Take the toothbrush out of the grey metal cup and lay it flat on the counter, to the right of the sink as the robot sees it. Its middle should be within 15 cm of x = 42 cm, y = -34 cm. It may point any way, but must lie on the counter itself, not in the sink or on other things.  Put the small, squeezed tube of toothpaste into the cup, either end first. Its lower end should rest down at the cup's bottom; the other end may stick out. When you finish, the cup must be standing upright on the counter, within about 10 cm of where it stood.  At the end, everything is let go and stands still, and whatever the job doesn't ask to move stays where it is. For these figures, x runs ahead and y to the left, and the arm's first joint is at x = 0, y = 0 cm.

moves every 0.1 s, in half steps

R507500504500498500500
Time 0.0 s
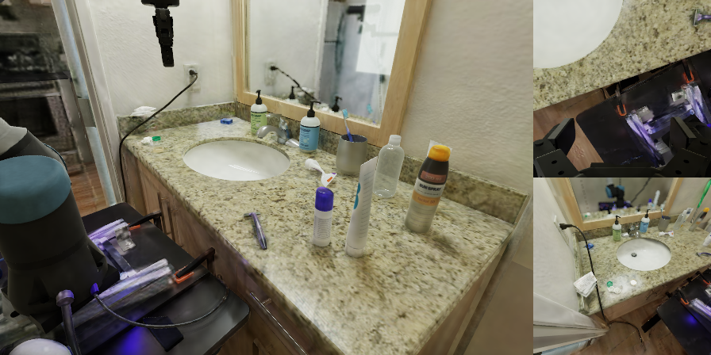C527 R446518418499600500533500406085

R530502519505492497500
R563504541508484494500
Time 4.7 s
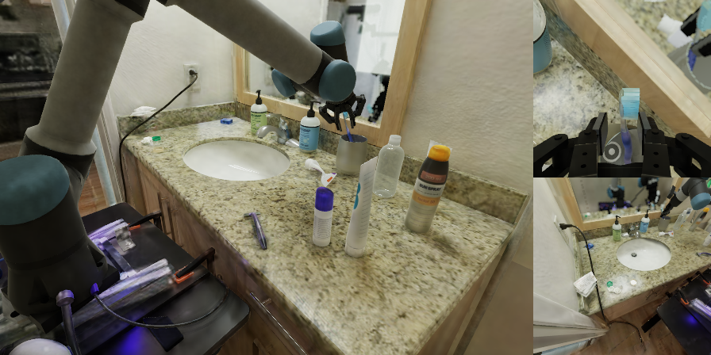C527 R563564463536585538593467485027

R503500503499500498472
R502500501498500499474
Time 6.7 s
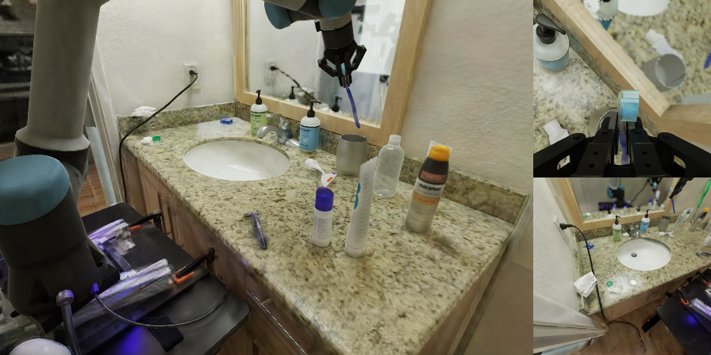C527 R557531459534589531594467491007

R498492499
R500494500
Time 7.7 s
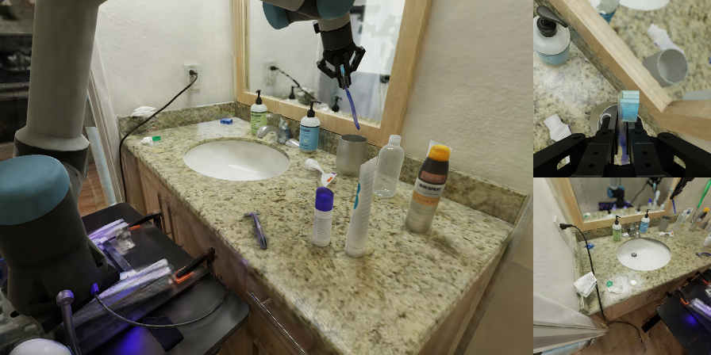C527 R556534457533591526594467493007

R456642435451494511493
R441666416440490514493
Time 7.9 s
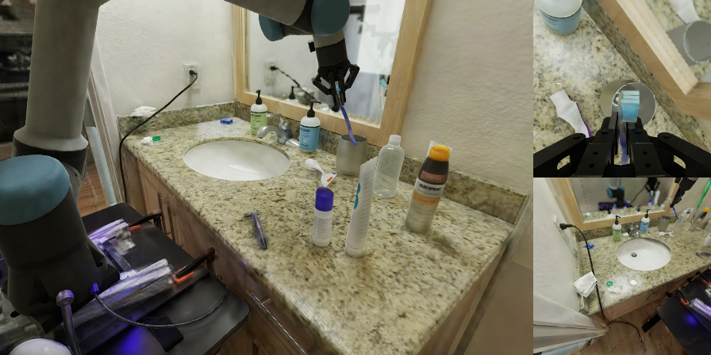C527 R552547450530595512595470500007

R427672400431484515493
R416664388428480519493
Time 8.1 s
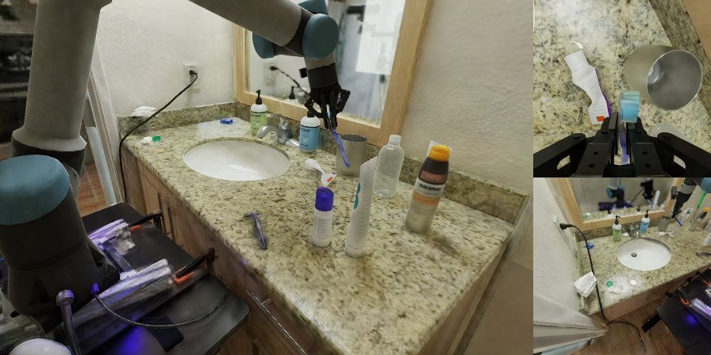C527 R545562441526596492596475511007

R413646385426476518493
R415620390432476520493
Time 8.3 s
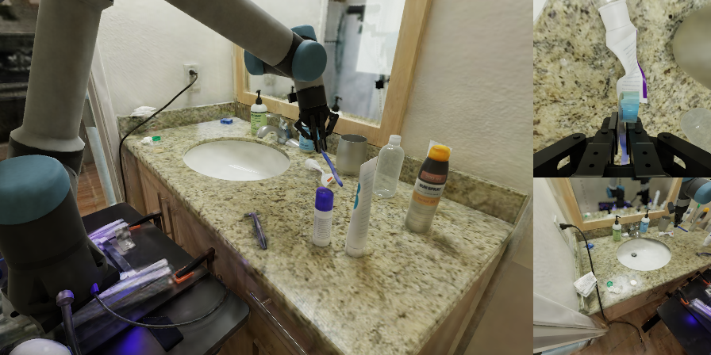C527 R537574430522593472596484523007

R426592403441476518493
R441564424454480516493
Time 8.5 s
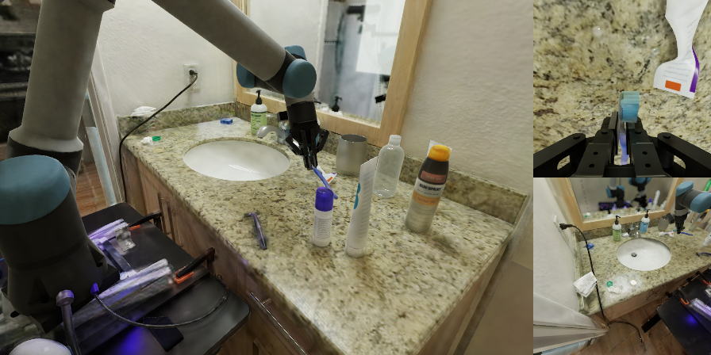C527 R531581422520588457595494531007

R462542453470486510493
R481522480486494504493
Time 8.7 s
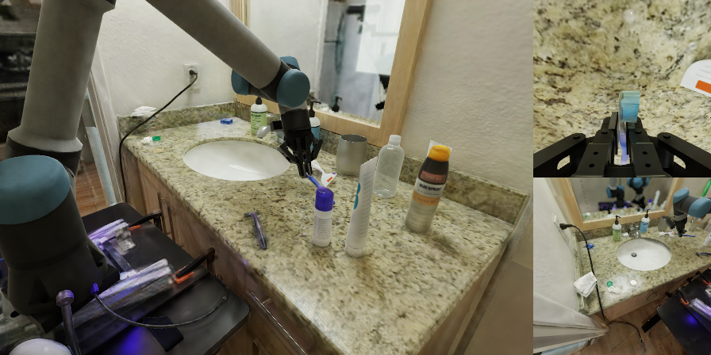C527 R528584418519585451594499535007

R495512494
R498508499
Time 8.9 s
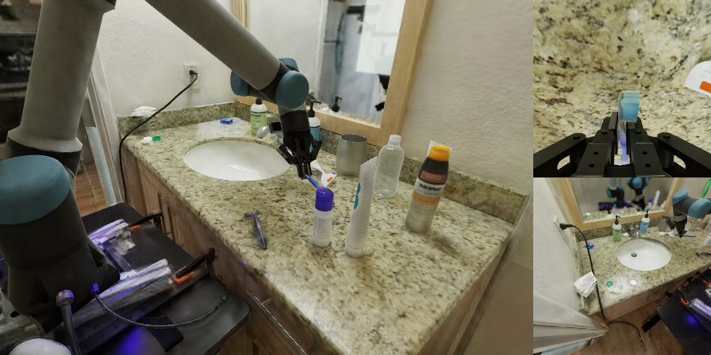C527 R528584418520584450593499536007

R498508499
R498508499
R498508499
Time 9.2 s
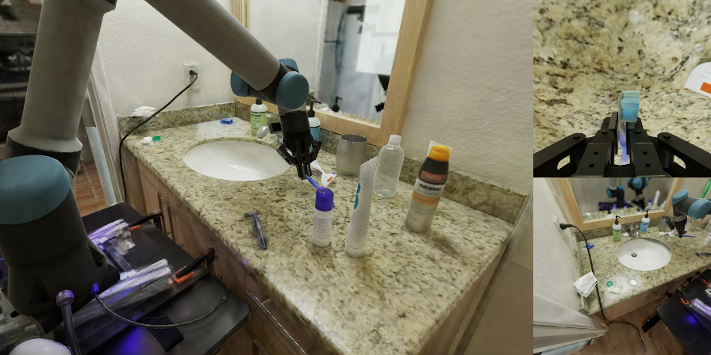C527 R528585418519584450593500536007

R498504499
hold
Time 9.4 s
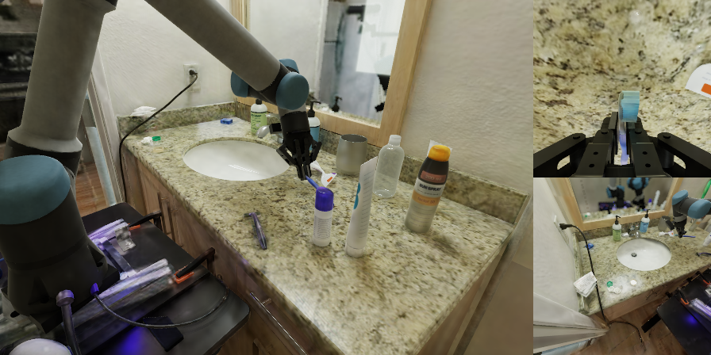C527 R527585418519584450593500536007

hold
R500512500
R500524500
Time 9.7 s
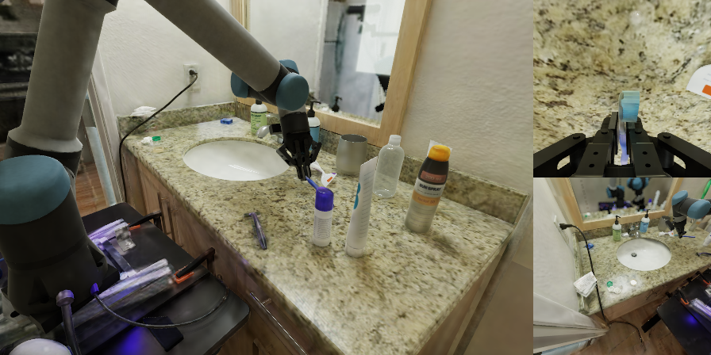C527 R527586418519584450593500536007

R500528500
R498524499
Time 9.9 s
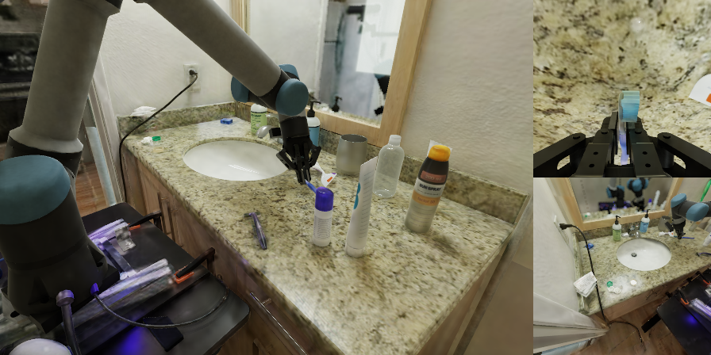C527 R527589418519584450593500536007

R498518499
R500514500
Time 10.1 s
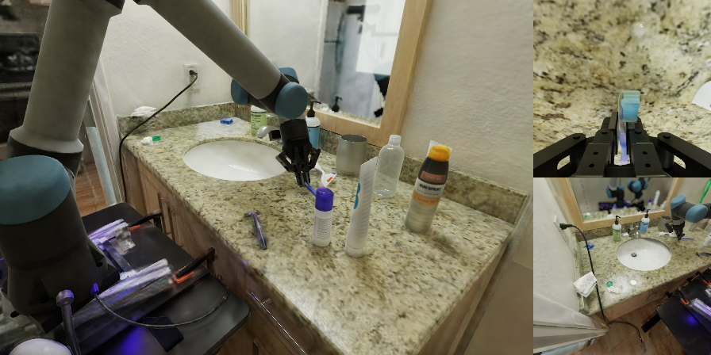C527 R527590418519584450593500536007

R500510500
R500506500
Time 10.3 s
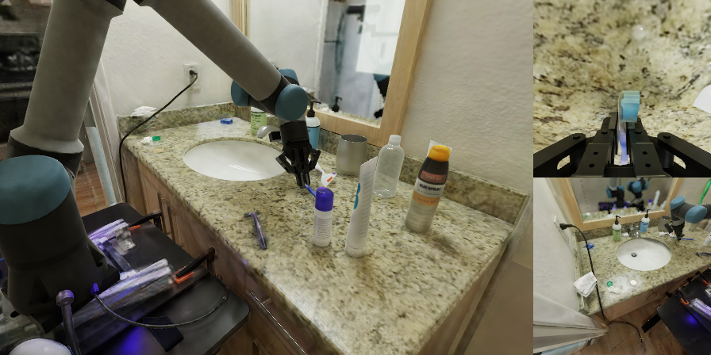C527 R527591418519584450593500536007

R500504500499500502519
R500502500499500502519
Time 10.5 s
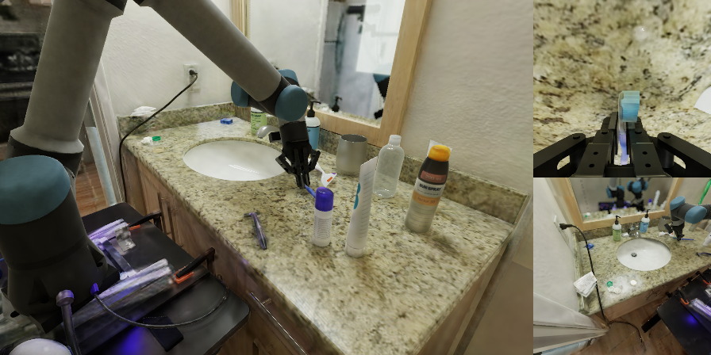C527 R527592417519584450593501536012

R502502501500500500519
R502500501500500500508
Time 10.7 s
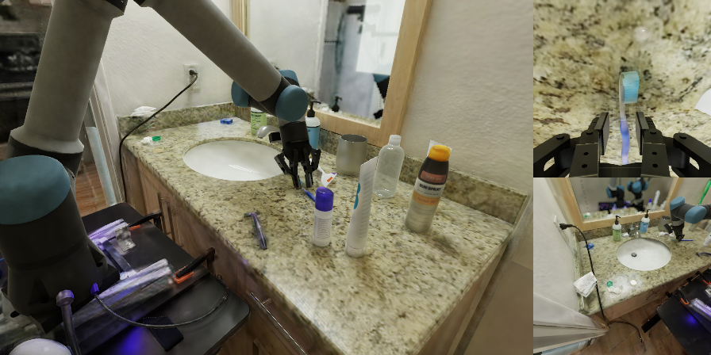C527 R527592417519584450593501536026

R502482501500500500506
R500464500500500500506
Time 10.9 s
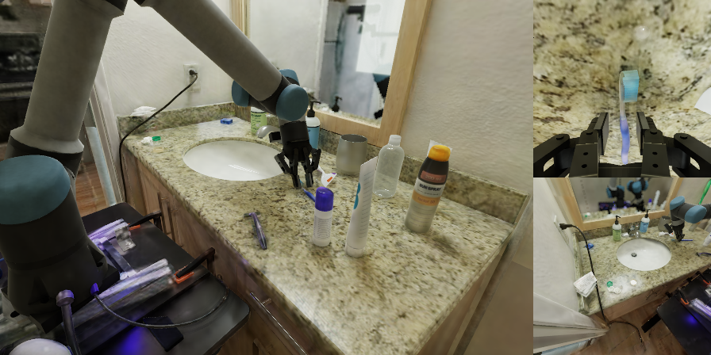C527 R527590417518584449593501536029

R506448516496492493513
R509442532493484488508
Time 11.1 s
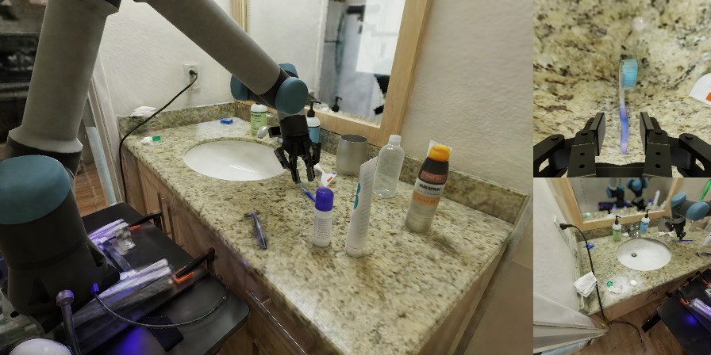C527 R527586419521583449592500538036

R511440547489476482515
R512438551489474482509
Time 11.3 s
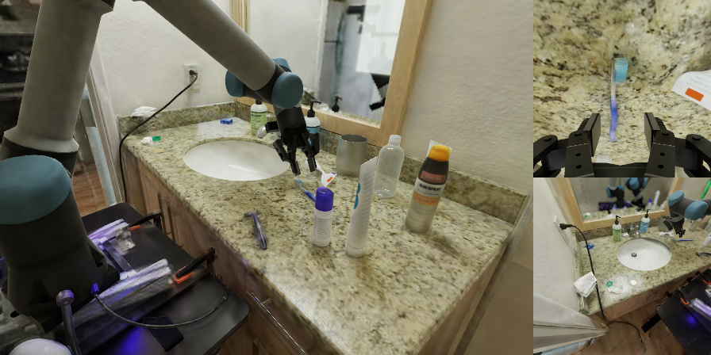C527 R528582423529580447589497545044

R510458536491484487507
R506476516498494493500
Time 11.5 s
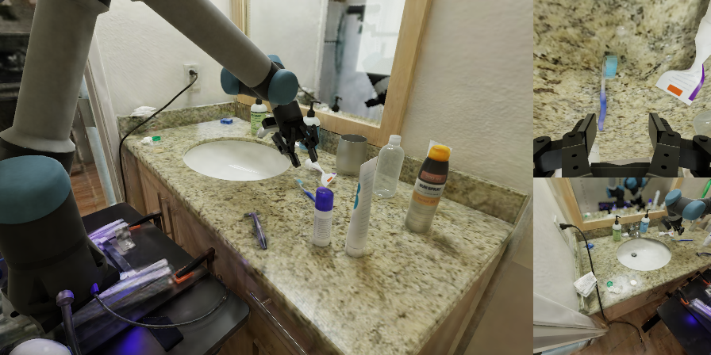C527 R529578426535577447587495550048

R504492501
R501494502
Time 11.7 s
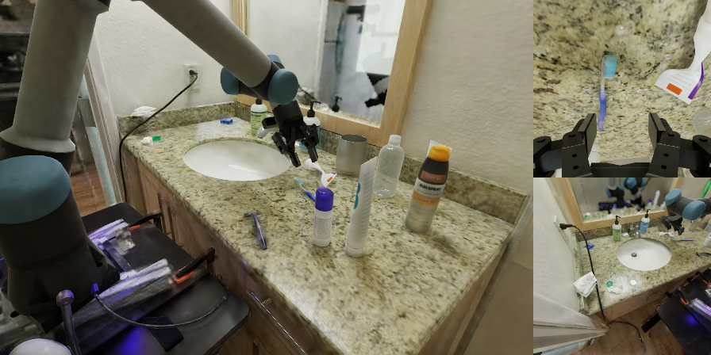C527 R529578426535577447587495549048

R502494501
R502494501
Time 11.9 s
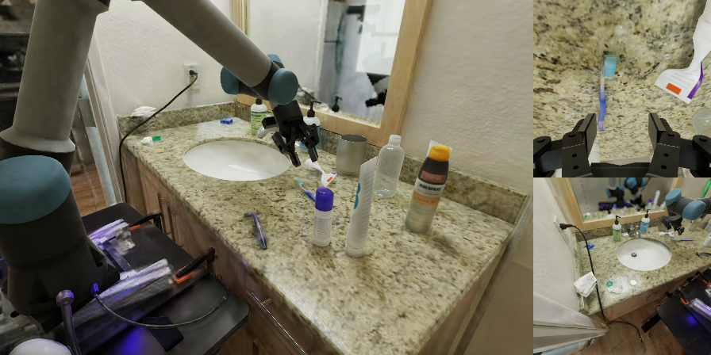C527 R529578426535577447587495549048

R502494501
hold
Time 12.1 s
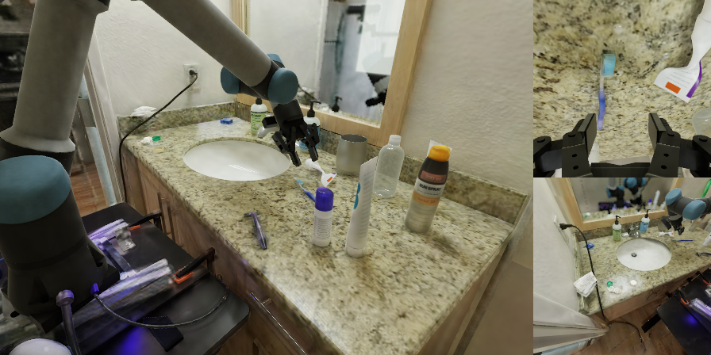C527 R529578426535577447587494549048

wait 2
R506500516
R516502559
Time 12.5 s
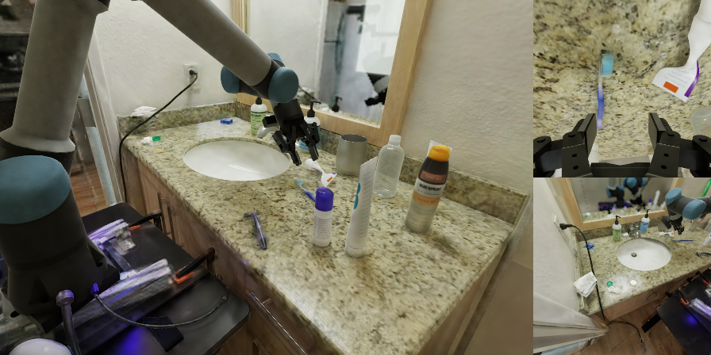C527 R530577428535577447587494549048

R524506609500498500500
R524512640499496498500
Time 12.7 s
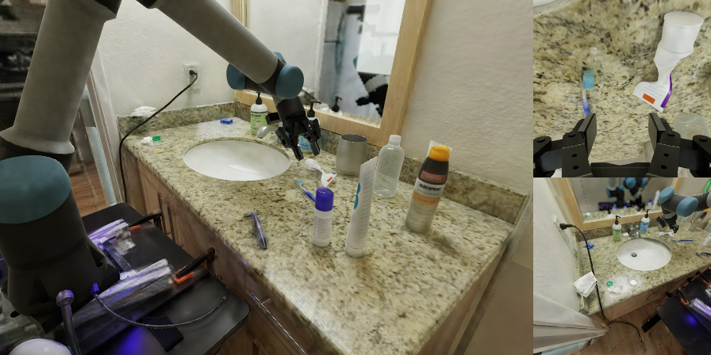C527 R532577438536577448586494550048

R517516636
R509516598
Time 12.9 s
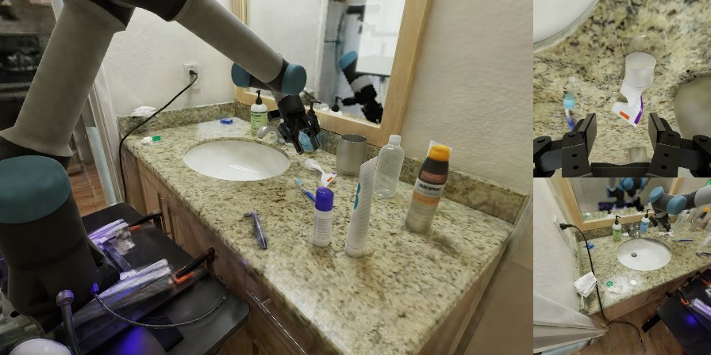C527 R534578451537577448586493551048

R501512546
R499510510
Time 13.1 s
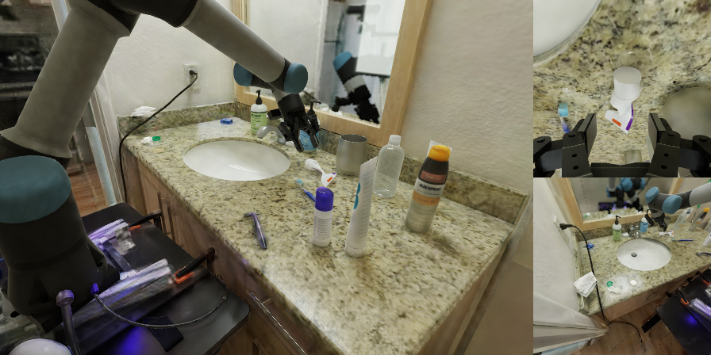C527 R534578454537577448586493551048

R498508499
R498508499
R498508499
R498508499
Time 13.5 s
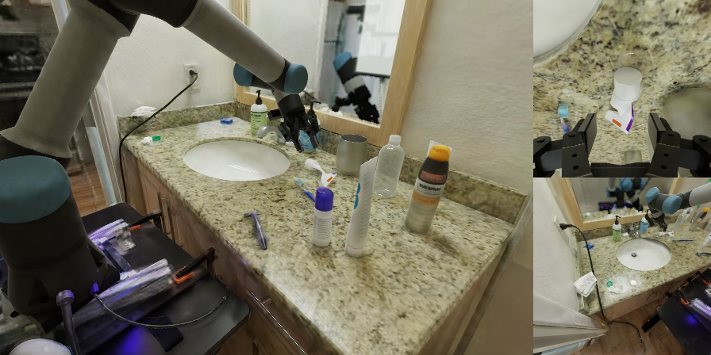C527 R534579454537577448586493551048

R498506499
R498504499
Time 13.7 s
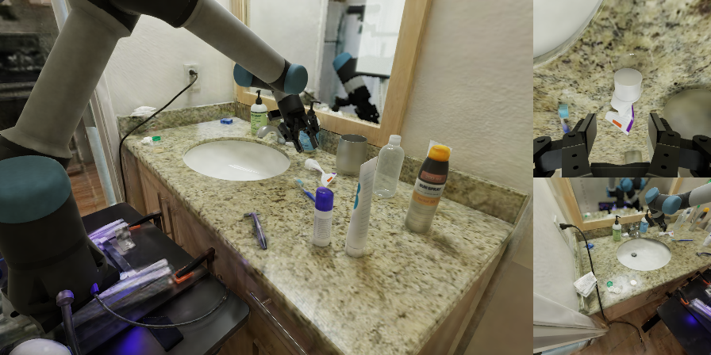C527 R534579454537577448586493551048

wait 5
R504512501
R506524502
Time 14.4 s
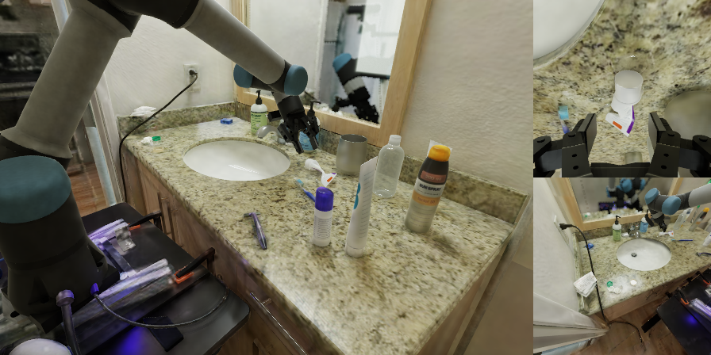C527 R534581454537577447586493551048

R506524502
R507522498
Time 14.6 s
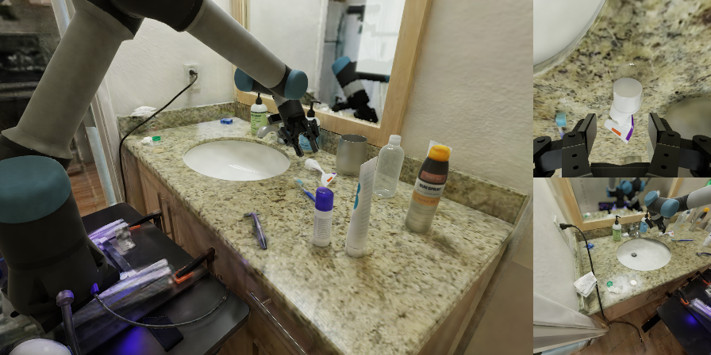C527 R534583454537577448586493551048

R509524496
R509520496
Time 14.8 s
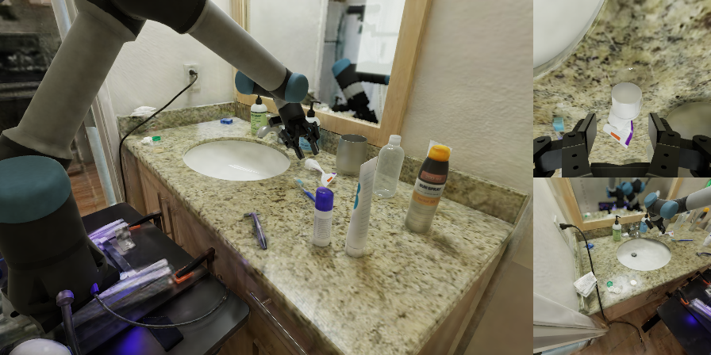C527 R535585454537577448586493551048

R508520494
R509520492
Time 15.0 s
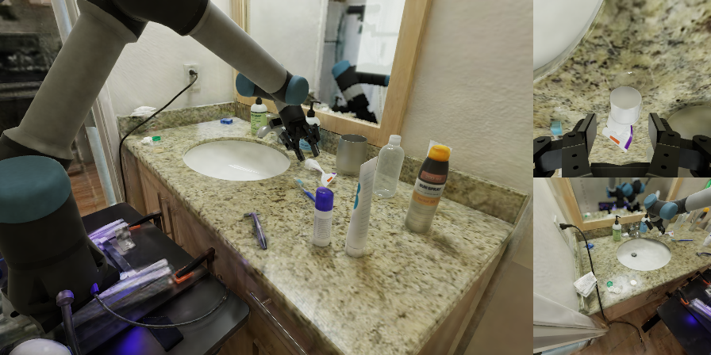C527 R536587454537577448586493551048

R511524491
R511520491
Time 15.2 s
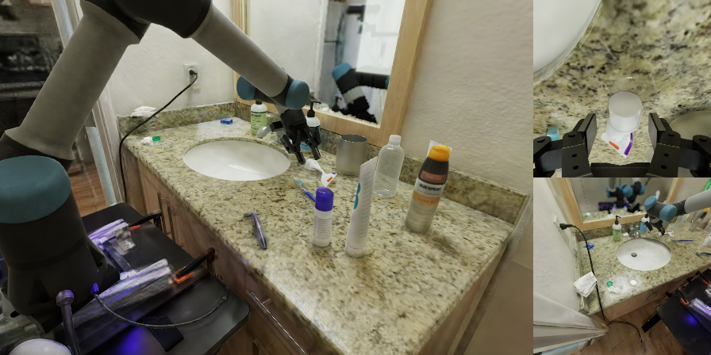C527 R536589453537577448586493551048

R507516490
R505512491
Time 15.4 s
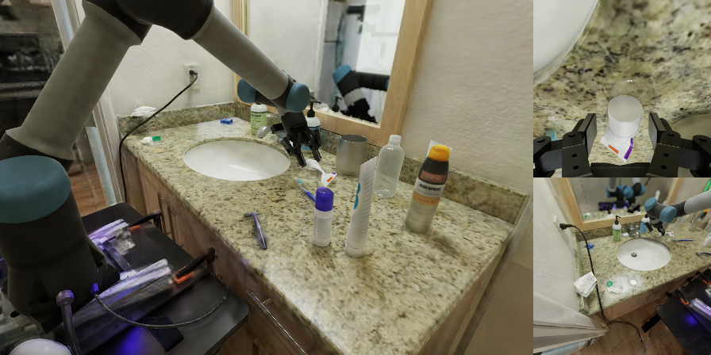C527 R537590453537577448586493551048

R504508493
R506506495
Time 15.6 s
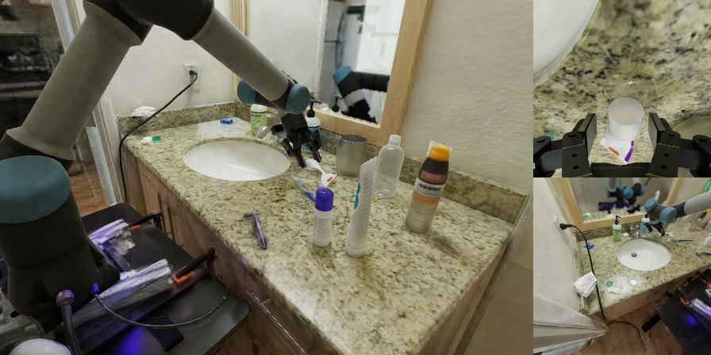C527 R537591452537577448586493551048

R504504495498500499460
R503502497498500499460
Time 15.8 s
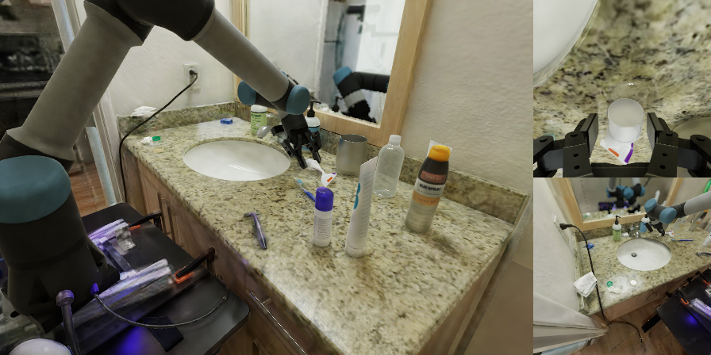C527 R537591452537576447586493551038

R503500497500500500460
R502500499500500500469
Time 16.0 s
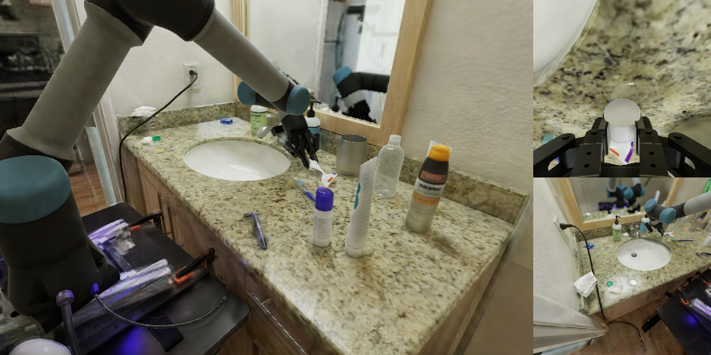C527 R537592452537576447586493551020

R502500499500500500480
R502500499500500500480
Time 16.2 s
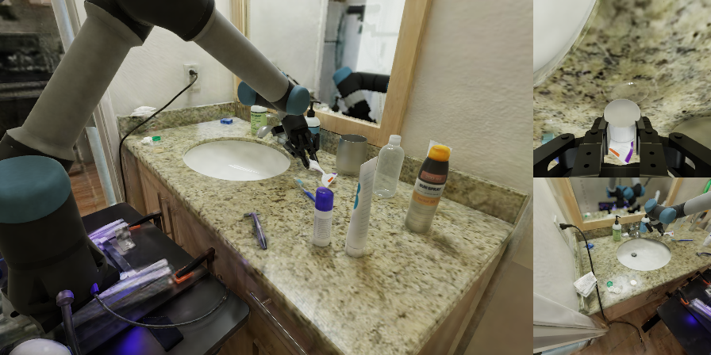C527 R537592452538576447586493551021

R502478499499500502480
R501456498
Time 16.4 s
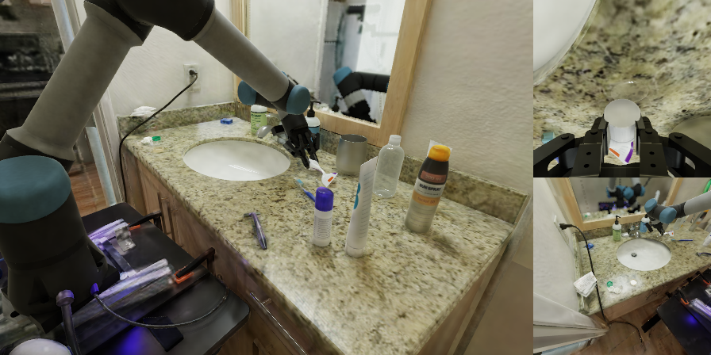C527 R537590452537576447586494551021

R510414493513500506490
R522388490524500511490
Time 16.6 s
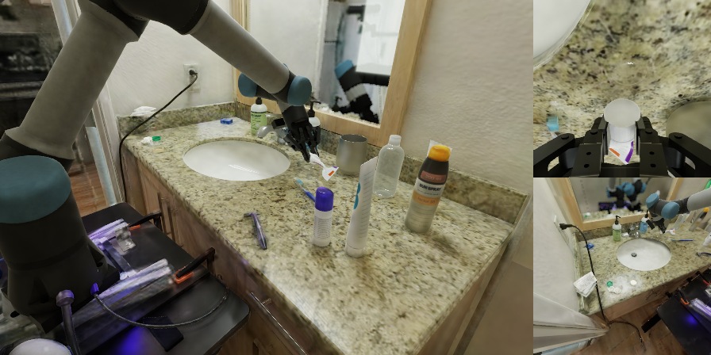C527 R538583451535579450586494551020

R531366486535500516490
R532366484536498519490
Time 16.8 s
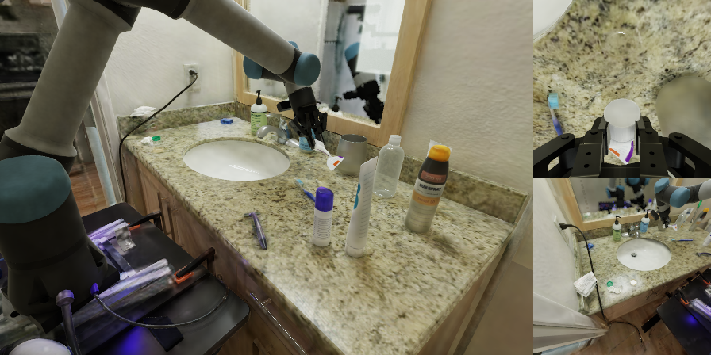C527 R540572450530586459586494550020

R534370485541498518490
R534374485541500518490
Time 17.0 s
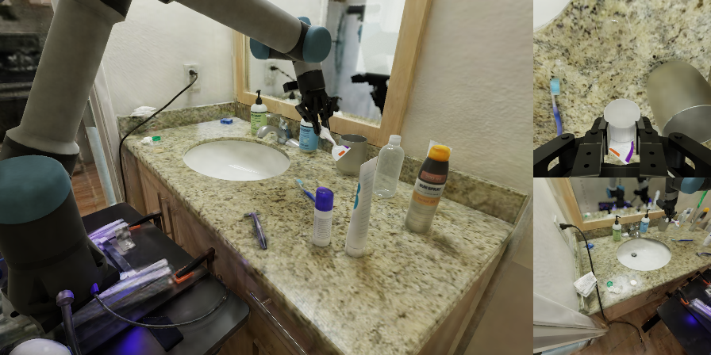C527 R543561449525592470586493550020

R534390489541500518490
R532402491541500518490
